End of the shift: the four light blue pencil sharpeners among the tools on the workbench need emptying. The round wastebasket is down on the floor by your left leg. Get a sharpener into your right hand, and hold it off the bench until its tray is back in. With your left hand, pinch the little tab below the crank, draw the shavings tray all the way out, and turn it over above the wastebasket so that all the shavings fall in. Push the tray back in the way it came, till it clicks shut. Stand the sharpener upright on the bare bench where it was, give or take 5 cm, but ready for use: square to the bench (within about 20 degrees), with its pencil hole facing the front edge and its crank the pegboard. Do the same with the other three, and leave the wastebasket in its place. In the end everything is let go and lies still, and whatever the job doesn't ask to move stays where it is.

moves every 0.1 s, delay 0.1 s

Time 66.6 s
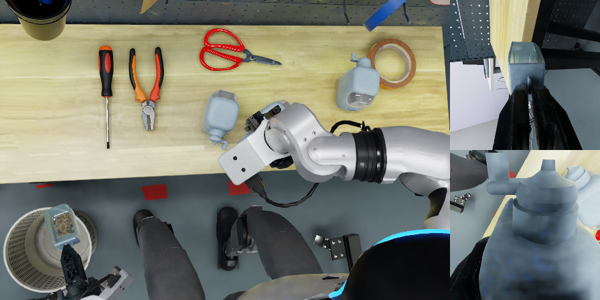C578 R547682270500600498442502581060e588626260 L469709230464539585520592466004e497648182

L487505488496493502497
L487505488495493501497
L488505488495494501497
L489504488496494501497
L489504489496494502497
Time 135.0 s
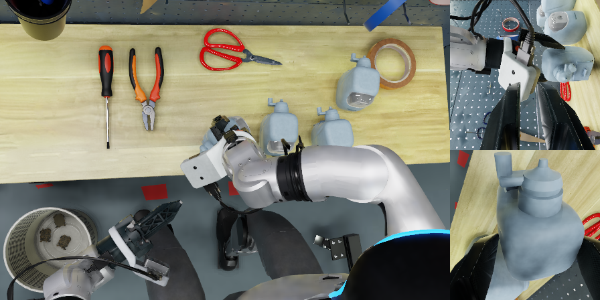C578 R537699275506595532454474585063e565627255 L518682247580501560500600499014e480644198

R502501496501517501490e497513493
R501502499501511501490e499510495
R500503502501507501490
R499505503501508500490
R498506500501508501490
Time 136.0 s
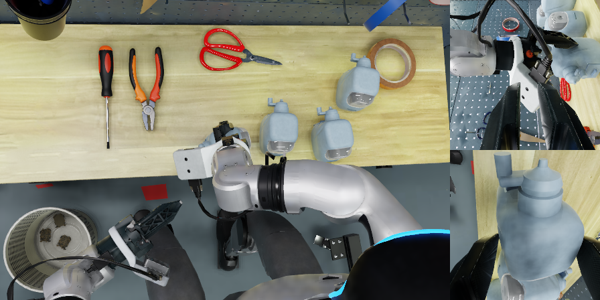C578 R538703274513595530475474593063e561633250 L518682247580501560500600499014e480644198

hold
hold
hold
hold
hold
R499500500500500500518
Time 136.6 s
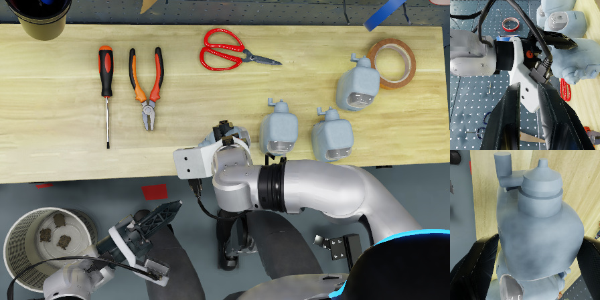C578 R538703274513594531475473593064e561634250 L518682247580501560500600499014e480644198

R499500500500500500518
R500501499499500500515
hold
hold
hold
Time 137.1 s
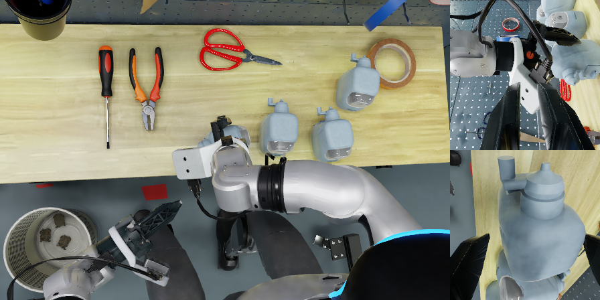C578 R537703274512594530475473593080e563633251 L518682247580501560500600499014e480644198

hold
R501502500496499504500
R500504499492498509500
R497508497487497514500
R493511493484496516500
R492512493484496517500
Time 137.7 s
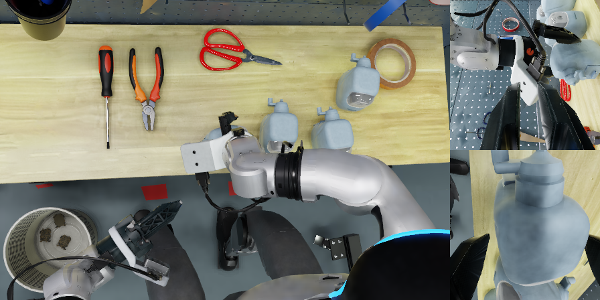C578 R539706274498598517477483596080e569634254 L518682247580501560500600499014e480644198

R491510494485496517500
R493506497490497512500
R494505499491497511500
R497505500491498510500
R498506501491498511500
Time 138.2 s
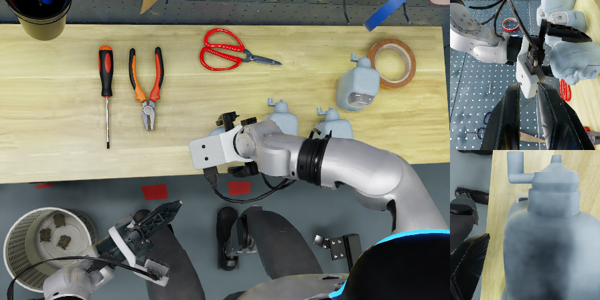C578 R537710273480598500475495597080e575636254 L518682247580501560500600499014e480644198

R497505501490498512500
R497504501489498513500
R498501503493499509500
R497498503498499505500
R496497501
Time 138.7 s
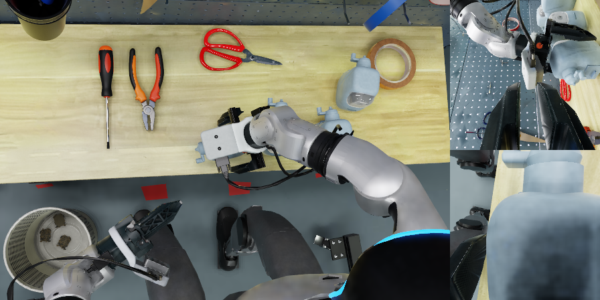C578 R537712273469594490473502596080e577638253 L518682247580501560500600499014e480644198

R496498499
R497498500
R497498500
R497498500
R498499500
hold
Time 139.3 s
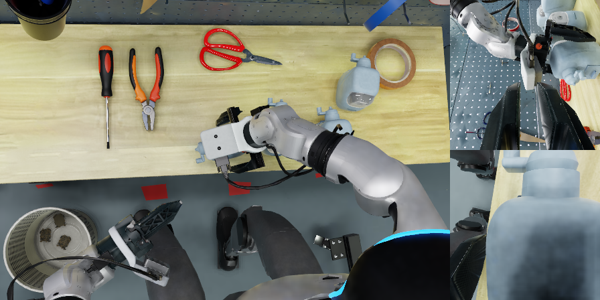C578 R537712273468594490473502596080e577638253 L518682247580501560500600499014e480644198

hold
R499499500500500500460
R500499500500500500460
R500500500500500500460
R501500501500500500460
R501500502500501500460
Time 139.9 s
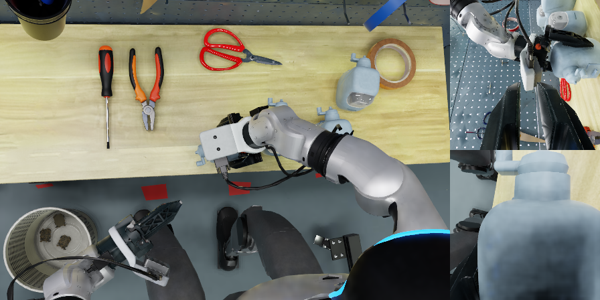C578 R536712273468594489473501596060e577638254 L518682247580501560500600499014e480644198

R500500501500500500460
R500490501
R500481500
R498469497
R496463494
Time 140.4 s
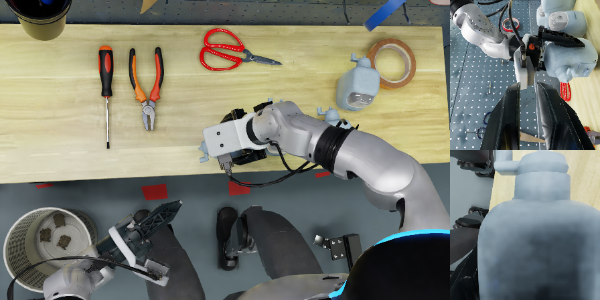C578 R538704274469595491473501596060e581632257 L518682247580501560500600499014e480644198

R501462493498494501490
R506464491498487501490
R513465490498483501490 L506500505
R517465489499481501490 L512500510
R513475490499485501490 L513500510
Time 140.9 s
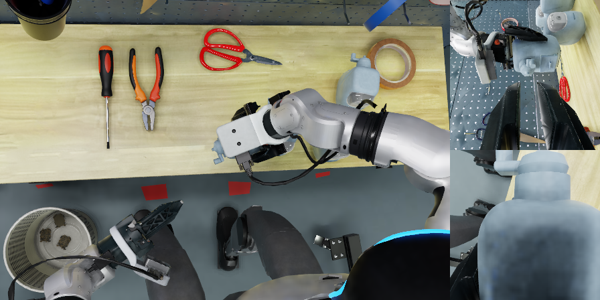C578 R542690273470594485458502591060e588622261 L520682248580502560498600499014e481644198

R511478491499485501490 L519499515
R509480492499485501490 L525499519
R508483497500488501490 L521498516
R503492497500493501490 L518498514
R500497499 L517498514
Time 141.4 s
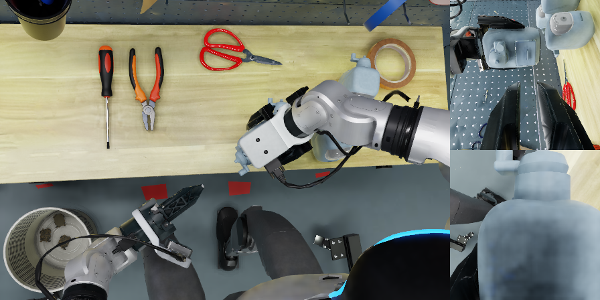C578 R547682270473594478442502582060e594615261 L528683254580502560498600499014e484648200

R500498501 L519497514
R499498501 L516498511
R499498501 L511498508
R499498501 L509497507
R499498502 L509497507
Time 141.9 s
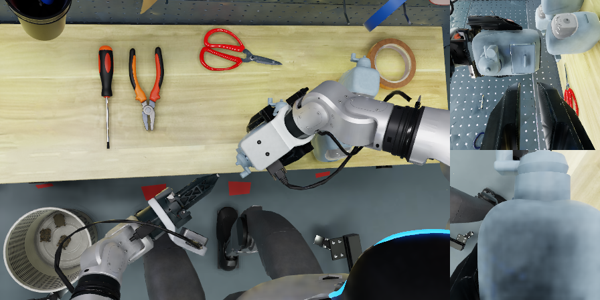C578 R547682270473594478442502581060e594615261 L533683258580503560498600498014e486651201

R499498501 L509497507
L509497507
L509497507
L508497507
L506496505
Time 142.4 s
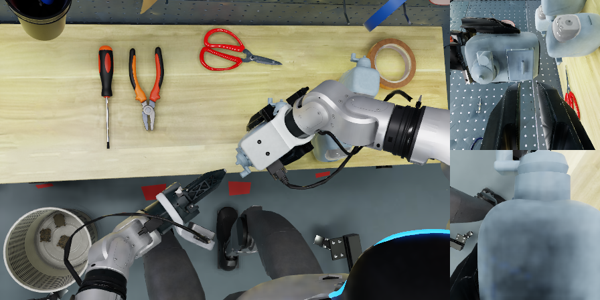C578 R547682270473594478442502581060e594615261 L536683260580503560498600498014e487652202

L504496503
L503496502
L503496502
L503496502
L502496502
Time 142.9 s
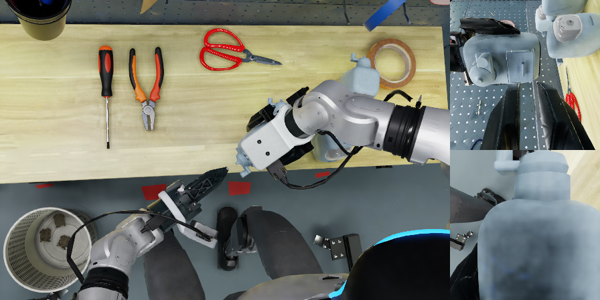C578 R547682270473594479442502581060e594615261 L537683260580502560498600498014e487652203

L502497502
L501498501
hold
hold
hold
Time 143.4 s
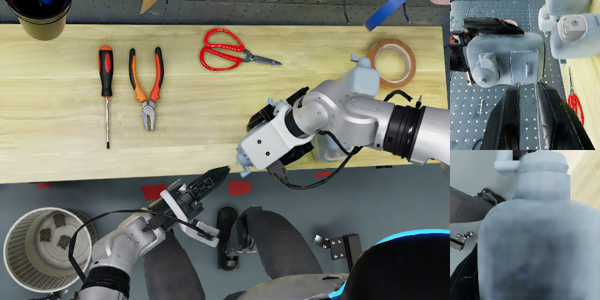C578 R547682270473594479442502581060e594615261 L537683261580502560499600498014e487653203

hold
L505500504499500501500
L509499508498501502500
L510498509
L509499507499501501500
L508500505499501501500
L506500504
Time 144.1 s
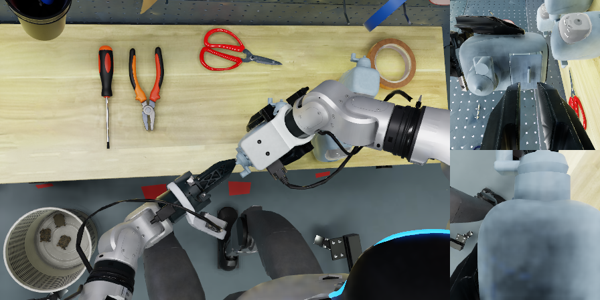C578 R547682270473594479442502581060e594615261 L541682264580504560496600497014e488654205

L506500504
L507500504
L507500504
L505500503
L502500501
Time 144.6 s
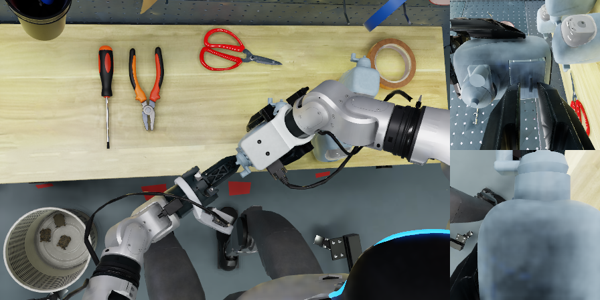C578 R547682270473594479442502581060e594615261 L543682266580505559496600497014e489655206

hold
hold
hold
L501500500500500500485
L501500500500500500485
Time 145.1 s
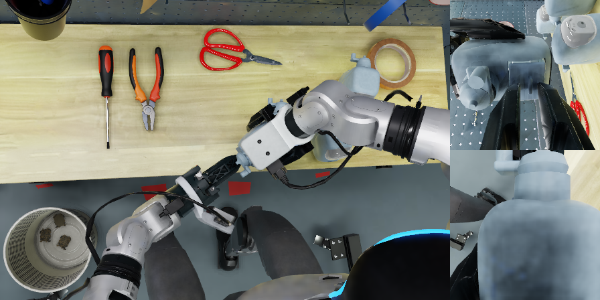C578 R547682270473594479442502582060e594615261 L543682266580505559496600497004e489655206

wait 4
L498498499
L496496498500500499497
L494496496
L493496496500499499497
R502501502 L492497495500498500497
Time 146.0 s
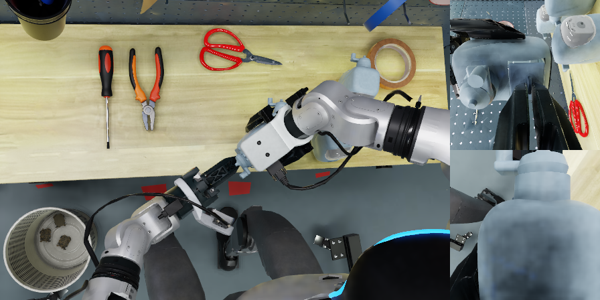C578 R546682269472593477441502580060e594615261 L542682264580505559496600496003e489654205

R503501503 L490497494
R504502504 L485498492
R504502504 L482499490
L478500487501500499497
L475500484501501498497
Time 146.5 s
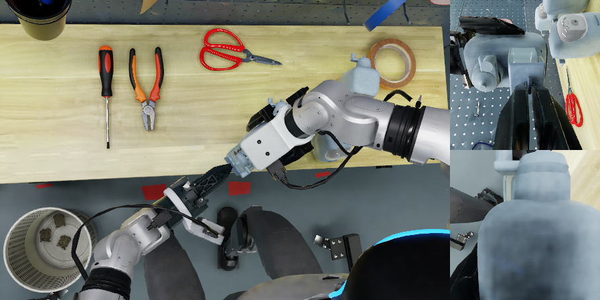C578 R547682270473594478442502581060e594615261 L537682260579505561497600496004e486651201

L470500481
L467499478
L465499477500498501497
L464500477499495502497
L471501483499495502497
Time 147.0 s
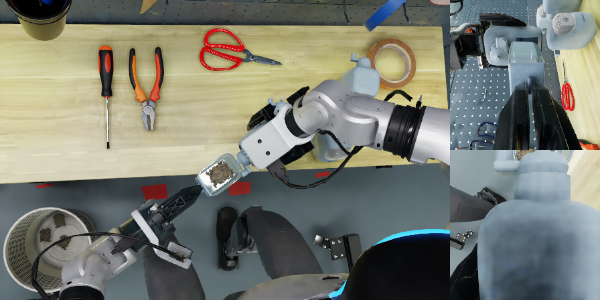C578 R547682270473594479442502581060e594615261 L523681251579504562499600495004e482645197

L472506487498490503497
L472512488496484503497
L468516487494480503497
L467516489494479503497
L466517488494479503497
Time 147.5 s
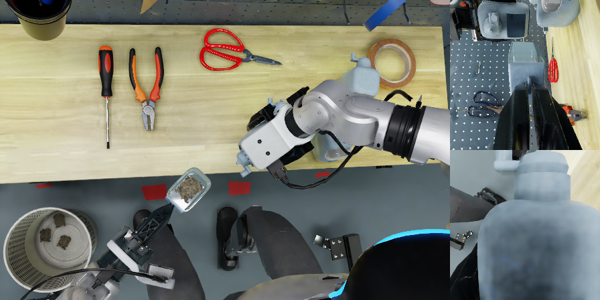C578 R547682270473594479442502581060e594615261 L511686245561510579500599488004e483642190

L466517486493478503497
L466517485493478503497
L466517484492479504497
L466518484492479504497
L465518482492479504497
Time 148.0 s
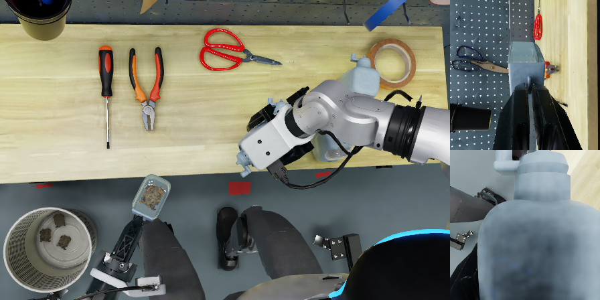C578 R547682270473594479442502581060e594615261 L499692241533518593503598480004e488642184

L465519481492478503497
L465519480491478503497
L466519479491479503497
L466518479490479503497
L465519478490479503497
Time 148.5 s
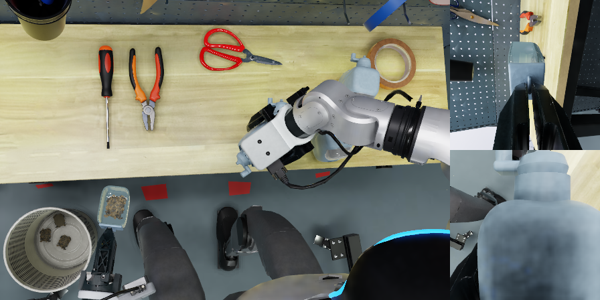C578 R547682270473594479442502581060e594615261 L486699236502528596509596472004e492644182

L465518478491478503497
L465518477490478503497
L466517477490478503497
L468516478491480503497
L471515479492483503497
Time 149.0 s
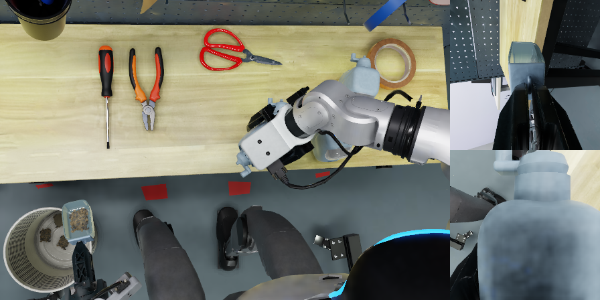C578 R547682270473594479442502581060e594615261 L473706230472537589517593467004e496646181

L475512481493486502497
L483508484494491502497
L486506485495492502497
L487506486495493502497
L487506486495493502497
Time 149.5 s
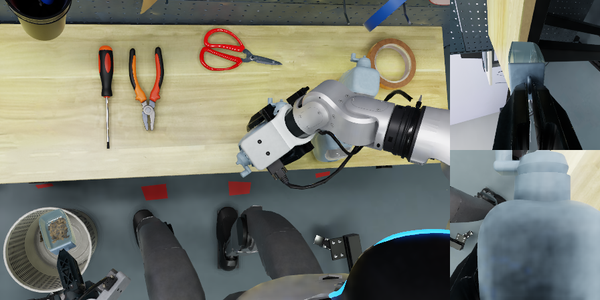C578 R547682270473594479442502581060e594615261 L468709228461540583520592466004e497648182

L487506487495494501497
L488506487495494501497
L488505487495494501497
L489505487495494502497
L491504488496495502497
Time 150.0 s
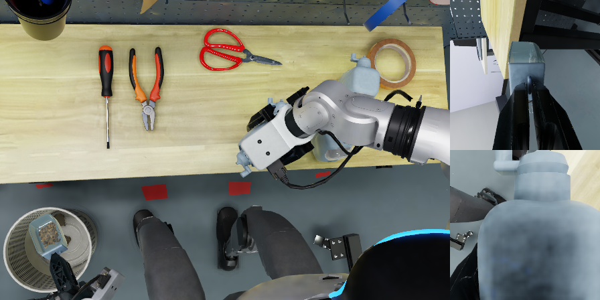C578 R547682270473594479442502581060e594615261 L464711226454542578523591465004e497649184

L493503489507487483497
L494501490519479464497
L496500492528473452497
L495497491531471450497
L495495489530469449497
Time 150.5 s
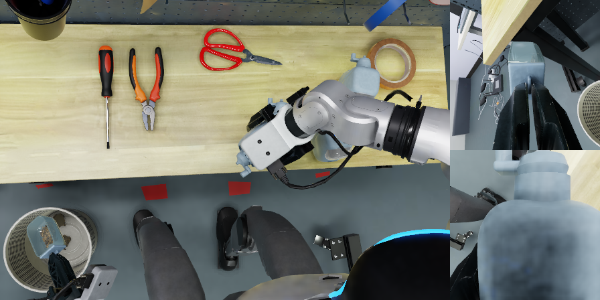C578 R547682270473594479442502581060e594615261 L464713228456546577578563507004e498653189

L495493485518479468497
L491490485508488490497e506501496
L492495489
L497499491e501497493
L498500492e501497493
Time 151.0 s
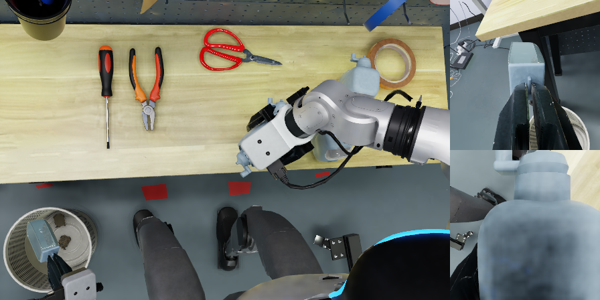C578 R547682270473594479442502581060e594615261 L462711226453545576586545526004e499656194

L498500492e501497493
L498500493e501497493
L500501496
L500501498
L499501498
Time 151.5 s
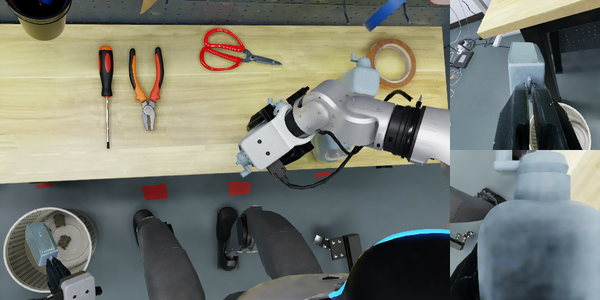C578 R547682270473594479442502581060e594615261 L462711224454546576585546525004e499656192

L499500498
hold
hold
hold
hold
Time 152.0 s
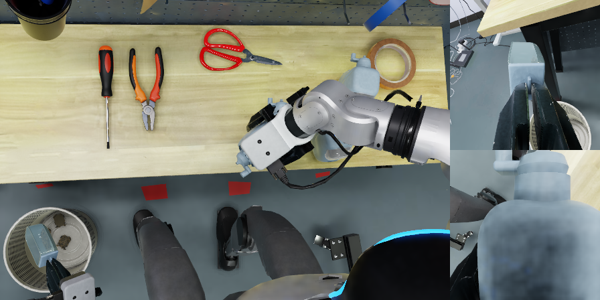C578 R547682270473594479442502581060e594615261 L462711224453546575585546525004e499655191

hold
L500493500505497494497
L499486500510494487497
L500488505521485471497
L500494510530477458497
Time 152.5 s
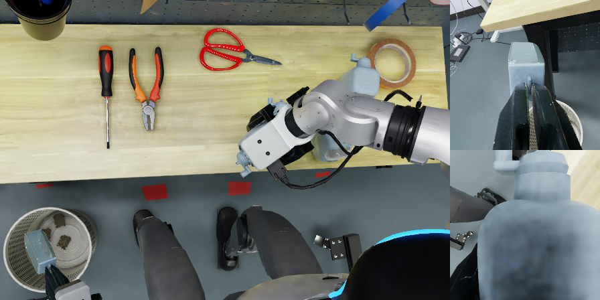C578 R547682270473594479442502581060e594615261 L462708222456547576590529533004e499651185

L496496505534470451497
L497496502535469449497
L498496504535469448497
L499497505536470448497
L499497505536470448497
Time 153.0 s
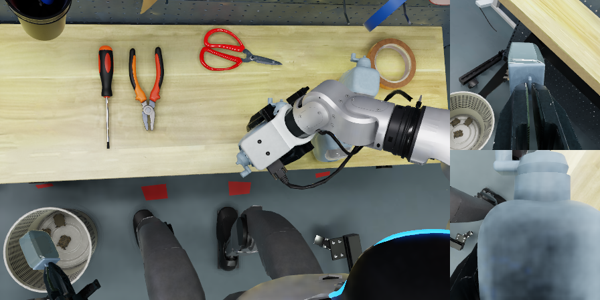C578 R547682270473594479442502581060e594615261 L461709222456546577553444564004e502648179

L499496504536470448497
L499495504524481467497e506502499
L498494504513491486497e506503500
L497496502504498498497
L498497502
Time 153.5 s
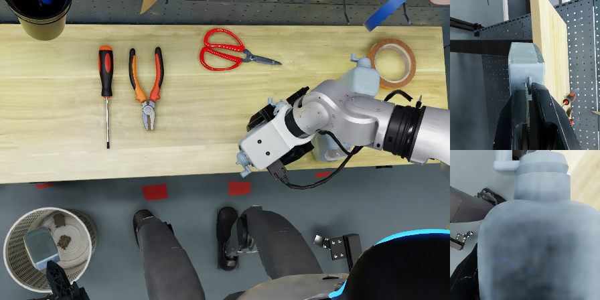C578 R547682270473594479442502581060e594615261 L461709222455543578502413550004e503647178

L498498502
L498497502
L499498502
hold
hold
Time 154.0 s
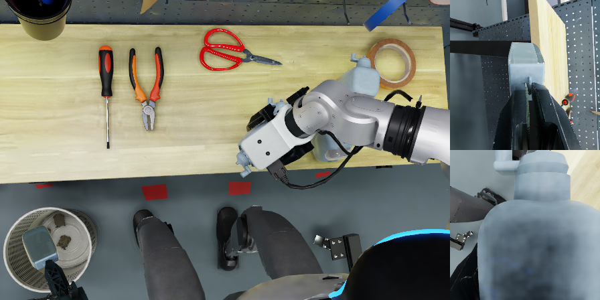C578 R547682270473594479442502581060e594615261 L460709222455543578503413549004e503647179

hold
L500500500489510518497
L500500500478520536497
L501499501470527548497
L502500501468529551497
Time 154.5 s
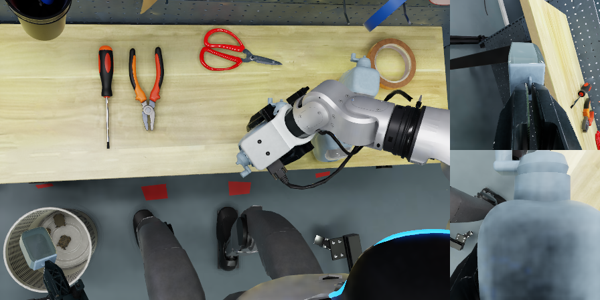C578 R547682270473594479442502581060e594615261 L460708222455543578540432561003e503648179

L502499500468529552497
L502500500468529552497
L503499500468529551497
L503499501468530551497
L505499501468531550497
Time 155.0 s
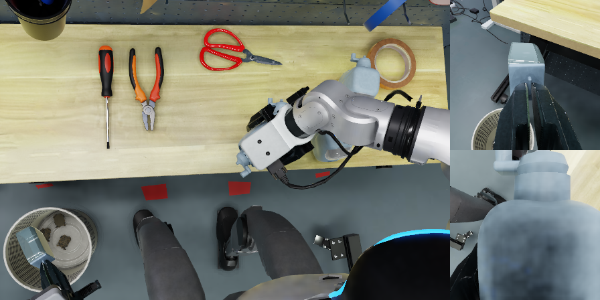C578 R547682270473594479442502581060e594615261 L459707223452545576587516546003e501650182

L508500500468531549497
L510501500468531549497e490486490
L510503500467530549497e498486486
L503500502468530552497
L498497503469530553497
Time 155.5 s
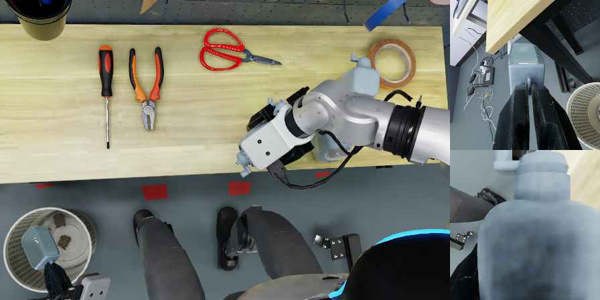C578 R547682270473594479442502581060e594615261 L462708223453546575555582485004e496646181

L511493508483527536497
L524488513495525517497
L532485517503523504497
L535484518505522500497
L536485517506522499497
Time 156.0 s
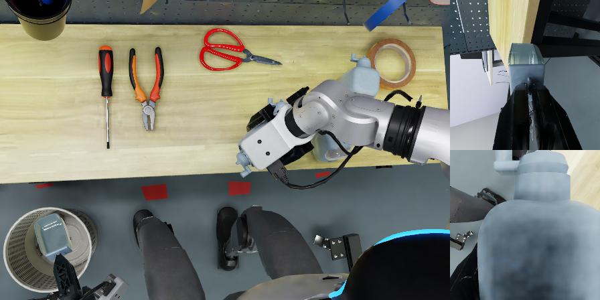C578 R547682270473594479442502581060e594615261 L472703229471539588514592464004e494641178

L537485517506522498497
L538485516505522498497
L538484515505522498497
L538484515505522498497
L537485515505522498497
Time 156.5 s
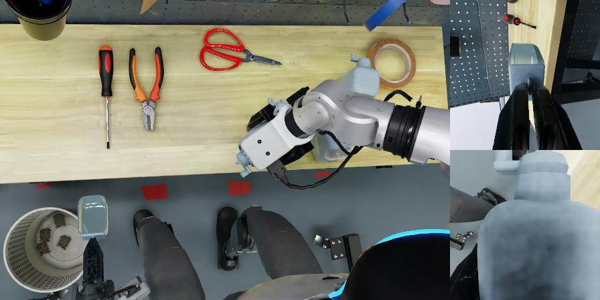C578 R547682270473594479442502581060e594615261 L487696236502532595503595468004e490638178

L538485515505522498497
L537484514505522498497
L538484514505522497497
L538485514505522497497
L538485515505522497497
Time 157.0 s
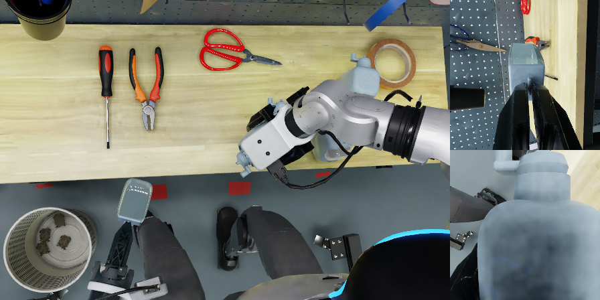C578 R547682270473594479442502581060e594615261 L501689241530525592496597475004e486636181

L538484514505522498497
L537484514505522498497
L537484513505522498497
L537484513504522497497
L534485511504520497497
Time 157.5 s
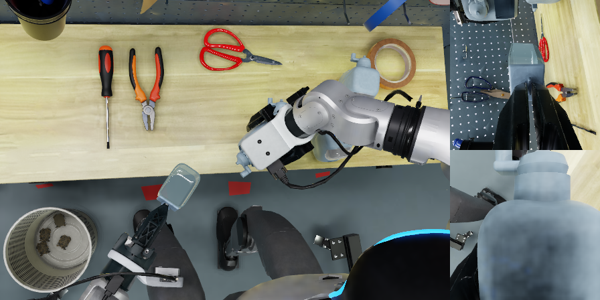C578 R547682270473594479442502581060e594615261 L515682248559518579490598485004e482637187

L525489507502515498497
L521494506501508498497
L519497507500503498497
L518498509
L515498508
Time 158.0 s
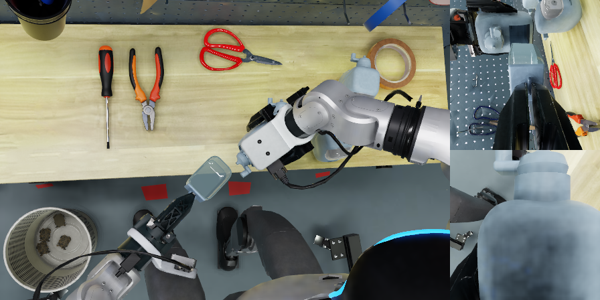C578 R547682270473594479442502581060e594615261 L525680251569516571489599488004e481639191

L511498505
L510497504
L510497504
L511497504
L511497504
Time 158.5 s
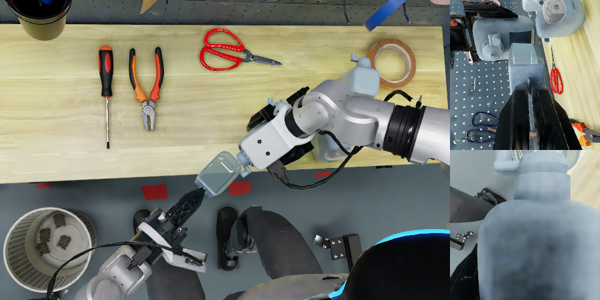C578 R547682270473594479442502581060e594615261 L528680253569517571489599488004e482641191

L512497504
L510497503
L507497502
L504497501
L504496501
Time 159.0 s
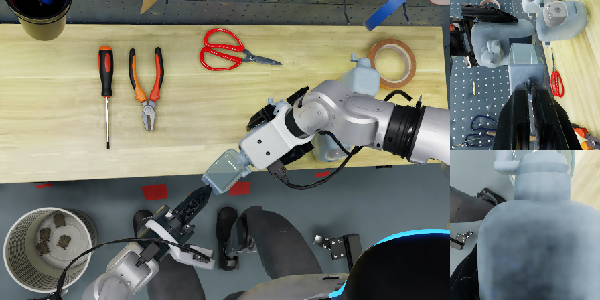C578 R547682270473594479442502581060e594615261 L530681253568517571489599488004e483642191

L504496501
L504496501
L503497501
L502498500
hold
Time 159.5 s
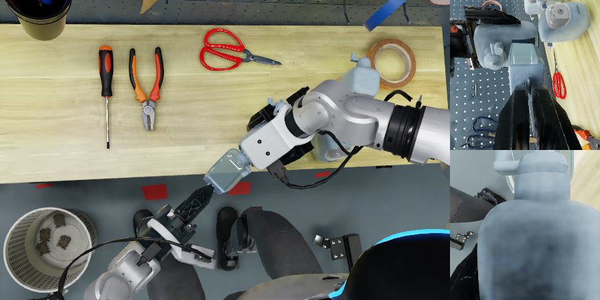C578 R547682270473594479442502581060e594615261 L530680253569516571490599488004e483642191

hold
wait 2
L502500502499500501497
L504500505497500502497
L504500505497499502497
L503498505
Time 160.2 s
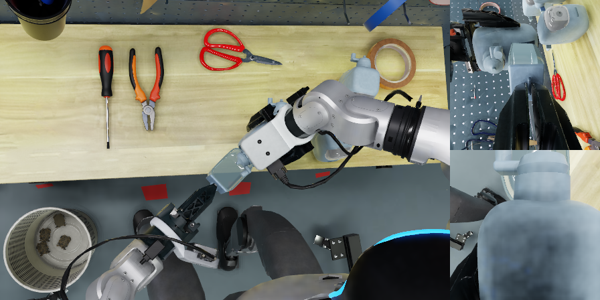C578 R547682270473594479442502581060e594615261 L532680254569518570488598486004e483643191

L502497504500499499497
L503499504502500498497
L504501504503500497497
L504501501503500497497
L505500498502500498497
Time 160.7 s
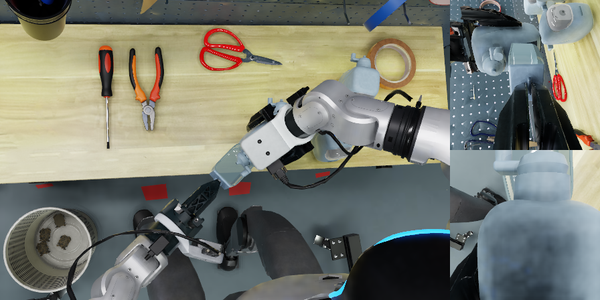C578 R547682270473594479442502581060e594615261 L533680256569516571490599488004e484644192

L505500497502501498497
L506499497502502498497
L504500499502504497497
L503501501503506497497
L502501503503508497497
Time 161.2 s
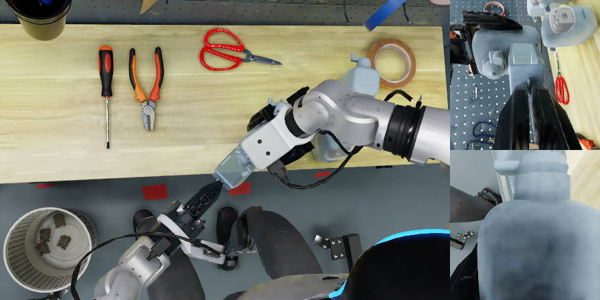C578 R547682270473594478442502581060e594615261 L534681256571512570492599491004e484646194

L502502503502509497497
L502502504502509496497
L503502504502508496497
L502502503501506497497
L503501503501505498497
